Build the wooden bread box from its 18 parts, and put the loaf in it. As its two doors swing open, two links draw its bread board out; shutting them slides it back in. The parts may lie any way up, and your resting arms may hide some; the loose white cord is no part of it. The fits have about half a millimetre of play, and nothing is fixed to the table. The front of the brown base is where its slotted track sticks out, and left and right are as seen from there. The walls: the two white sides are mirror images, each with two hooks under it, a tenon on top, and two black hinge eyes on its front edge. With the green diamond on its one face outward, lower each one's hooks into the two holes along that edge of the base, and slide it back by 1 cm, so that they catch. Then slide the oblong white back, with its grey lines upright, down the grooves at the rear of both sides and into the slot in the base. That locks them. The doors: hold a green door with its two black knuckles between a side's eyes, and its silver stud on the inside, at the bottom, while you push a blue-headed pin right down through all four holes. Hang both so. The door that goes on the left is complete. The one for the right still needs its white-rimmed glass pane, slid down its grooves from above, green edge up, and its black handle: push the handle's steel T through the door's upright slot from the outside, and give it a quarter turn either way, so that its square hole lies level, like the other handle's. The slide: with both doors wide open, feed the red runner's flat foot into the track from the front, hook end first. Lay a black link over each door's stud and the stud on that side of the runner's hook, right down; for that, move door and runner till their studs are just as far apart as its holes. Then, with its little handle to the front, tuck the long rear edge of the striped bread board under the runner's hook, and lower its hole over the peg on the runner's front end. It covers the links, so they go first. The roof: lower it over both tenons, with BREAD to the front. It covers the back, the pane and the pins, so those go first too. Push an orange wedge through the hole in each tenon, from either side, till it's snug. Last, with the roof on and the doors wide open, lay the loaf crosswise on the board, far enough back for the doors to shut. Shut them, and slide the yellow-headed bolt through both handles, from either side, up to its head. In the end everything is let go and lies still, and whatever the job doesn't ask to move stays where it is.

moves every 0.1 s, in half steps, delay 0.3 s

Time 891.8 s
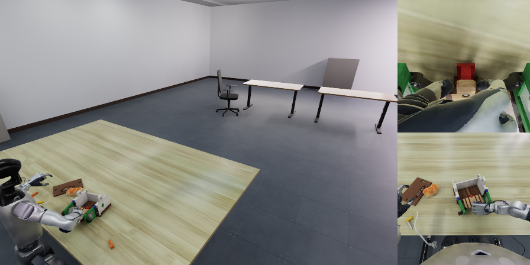C524 R311769510515587548404501528029e341716451 L250725549561561551521425563042e195711484

R496492505
R496492505
R496492505
R499494506
R499494506
R500496504
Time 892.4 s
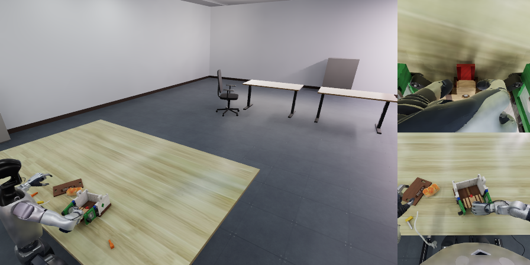C524 R311769510514587548404501527029e341716451 L250725549561561551521425563042e195711484

R499498503
hold
hold
R496482493
